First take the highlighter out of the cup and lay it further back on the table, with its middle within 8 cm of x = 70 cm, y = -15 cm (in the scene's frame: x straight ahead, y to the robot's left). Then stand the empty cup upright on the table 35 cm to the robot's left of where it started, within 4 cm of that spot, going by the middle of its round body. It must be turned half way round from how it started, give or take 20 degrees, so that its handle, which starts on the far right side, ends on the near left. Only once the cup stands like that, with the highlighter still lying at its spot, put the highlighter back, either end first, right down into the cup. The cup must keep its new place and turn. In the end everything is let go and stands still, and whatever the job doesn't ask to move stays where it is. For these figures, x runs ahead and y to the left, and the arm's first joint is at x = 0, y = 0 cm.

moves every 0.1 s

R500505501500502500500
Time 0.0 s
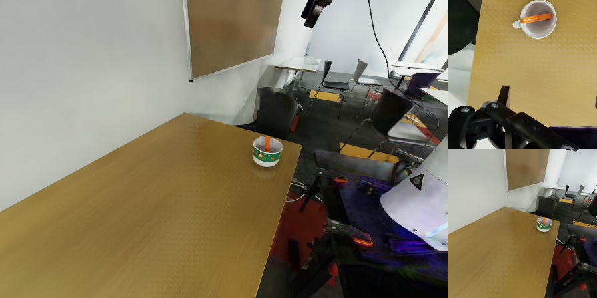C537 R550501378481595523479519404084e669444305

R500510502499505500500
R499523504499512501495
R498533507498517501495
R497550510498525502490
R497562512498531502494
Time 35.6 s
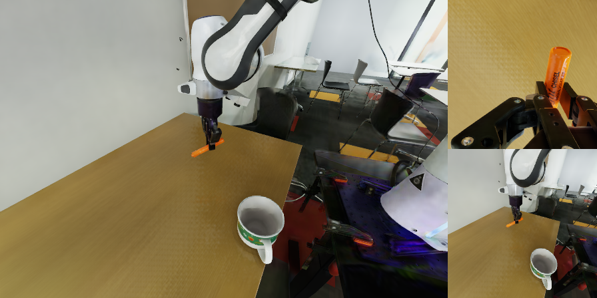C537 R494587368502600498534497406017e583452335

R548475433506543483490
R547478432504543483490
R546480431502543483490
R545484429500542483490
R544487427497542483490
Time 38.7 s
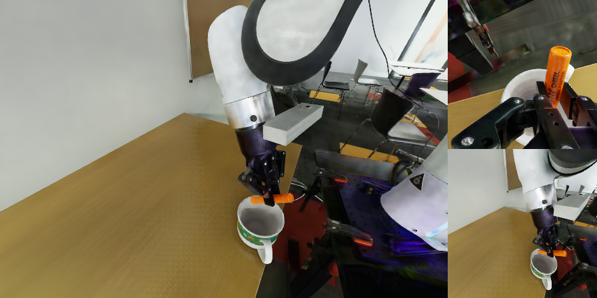C537 R531579309531589467429499430017e599440320

hold
hold
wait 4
R501510501
R501521502
R502536501
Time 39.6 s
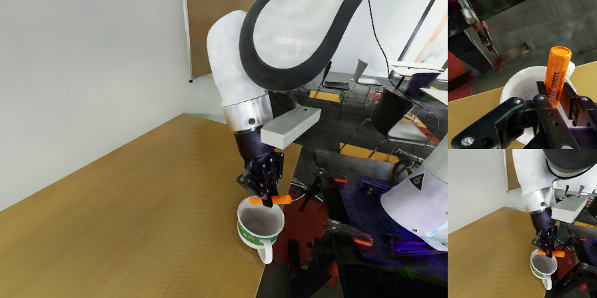C537 R531582310531589468428500430017e597441320

R502548500
R503552499
R503551498
R502542498
R500532498
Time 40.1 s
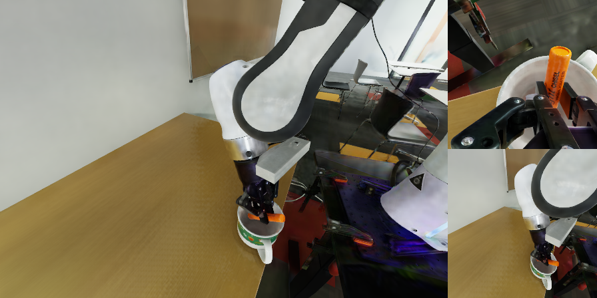C537 R532599310532589469428501431017e586447320

R498522499
R498516499
R498510499497499501490
R498508499497499501490
R499504499
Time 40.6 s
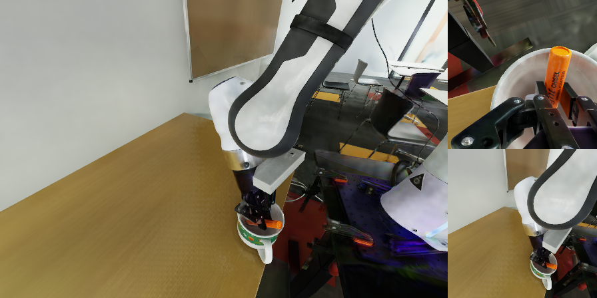C537 R532605310532589468428501431017e581451320

R499502499
hold
R499500498
hold
hold
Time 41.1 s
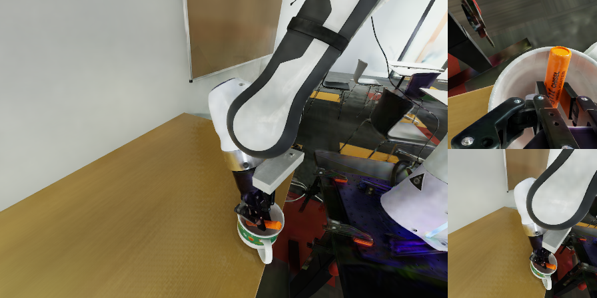C537 R531605310532589467428500430017e580451321

hold
hold
hold
hold
R501500500500500500518
